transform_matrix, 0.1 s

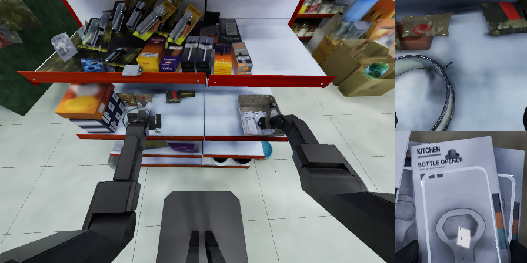R 639 -369 27, 53 8 -85, 15 -99 0, 69. L 602 284 139, 83 11 -54, 4 -99 -14, 99. Base. Camera 216 26 656, 50 1 -87, 1 -100 -1
right matrix: 0.837 0.150 0.526 0.639 0.130 -0.989 0.076 -0.369 0.531 0.005 -0.847 0.027; gripper: 0.069
left matrix: 0.549 0.044 0.835 0.602 -0.094 -0.989 0.113 0.284 0.831 -0.141 -0.539 0.139; gripper: 0.099
base: 0.000 0.000 0.000

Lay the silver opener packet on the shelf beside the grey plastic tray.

right matrix: 0.847 0.112 0.519 0.637 0.098 -0.994 0.055 -0.369 0.522 0.005 -0.853 0.026; gripper: 0.062
left matrix: 0.550 0.044 0.834 0.602 -0.094 -0.989 0.114 0.284 0.830 -0.141 -0.540 0.139
